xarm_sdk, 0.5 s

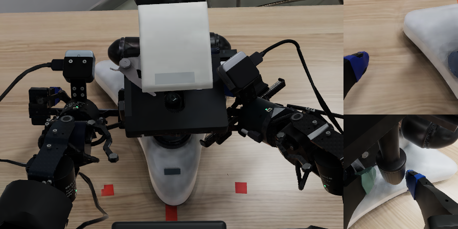R 407 -58 98, 67 57 -47, 65 -76 -1, 39. L 438 137 63, 80 -3 -60, -5 -100 -1, 99. Camera -70 9 818, 52 -1 -85, -2 -100 0
right.set_servo_cartesian([407.3, -57.8, 98.3, -179.3, -61.9, 39.7])
right.set_gripper_position(335)
left.set_servo_cartesian([437.5, 136.9, 62.7, -179.3, -53.0, -3.1])
left.set_gripper_position(844)

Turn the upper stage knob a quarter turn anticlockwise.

right.set_servo_cartesian([410.6, -61.7, 99.1, -180.4, -62.0, 39.5])
right.set_gripper_position(126)
left.set_servo_cartesian([428.0, 133.6, 51.0, -179.6, -50.5, -3.5])
left.set_gripper_position(850)
